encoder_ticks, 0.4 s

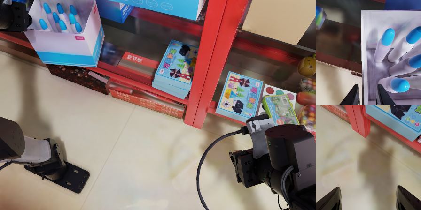R joints 44 52 61 -60 3 4, 183 -157 230, 49 40 -78, 63 -78 0, 57. L joints 38 74 91 -67 15 15, 276 482 316, 65 18 -74, 29 -96 2, 20. Camera -78 -51 811, 45 19 -87, 39 -92 0
2545,2645,2743,1368,2083,2090,57,2485,2894,3085,1289,2218,2221,20

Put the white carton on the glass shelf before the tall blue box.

2545,2645,2743,1368,2083,2090,58,2625,2749,2959,1290,2406,2312,60
